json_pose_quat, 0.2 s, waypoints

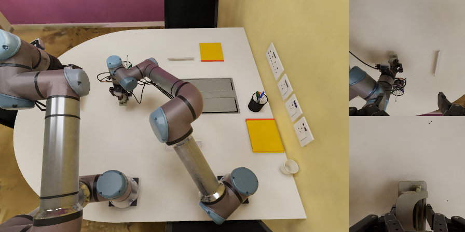R 558 333 67, -1 9 -100, 0 100 9, 50. L 380 429 476, 49 -1 -87, 3 100 0, 87. Camera -160 11 1043, 51 0 -86, -2 -100 -1
{"right": {"position": [0.558, 0.333, 0.067], "rotation": [0.004, 0.002, -0.999, -0.045], "gripper": 0.050}, "left": {"position": [0.380, 0.429, 0.476], "rotation": [0.254, 0.013, 0.967, -0.003], "gripper": 0.087}}

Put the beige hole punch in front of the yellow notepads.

{"right": {"position": [0.558, 0.334, 0.075], "rotation": [0.002, 0.003, -0.999, -0.047], "gripper": 0.010}}
